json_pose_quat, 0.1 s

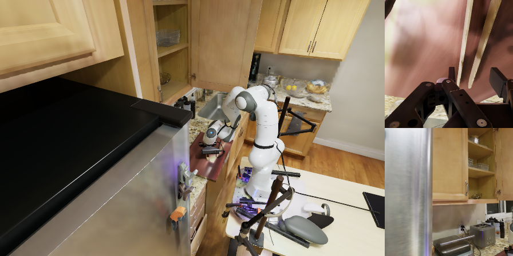R 421 -263 64, 21 -52 -83, 93 38 0, 45. Camera 125 901 1083, 28 -77 -57, -94 -34 0
{"arm": {"position": [0.421, -0.263, 0.064], "rotation": [0.243, 0.535, 0.793, -0.162], "gripper": 0.045}}

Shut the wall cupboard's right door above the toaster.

{"arm": {"position": [0.393, -0.259, 0.132], "rotation": [0.235, 0.525, 0.801, -0.167]}}
